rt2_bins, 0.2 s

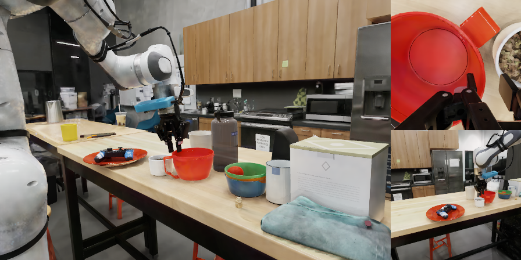R 519 23 86, -1 -13 -99, 0 99 -13, 32. Camera -180 -481 282, 85 51 -15, 51 -86 -4

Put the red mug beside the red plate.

0 128 127 123 128 128 128 163
